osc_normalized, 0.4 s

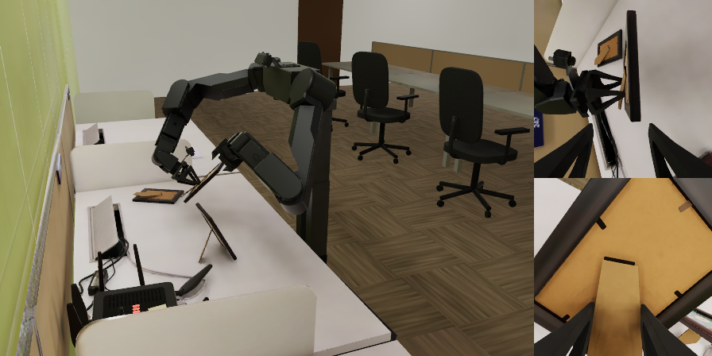R 448 -122 174, -74 28 -61, -2 90 44, 43. L 382 -11 281, 25 -75 -61, -61 36 -70, 53. Base. Camera 839 1625 839, -34 -87 -34, -93 37 0

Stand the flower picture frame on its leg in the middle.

[0.016, -0.017, 0.010, 0.006, 0.020, 0.000, 0.43, 0.003, -0.009, -0.006, -0.002, 0.002, -0.002, -0.07, 0.000, 0.000, 0.000]
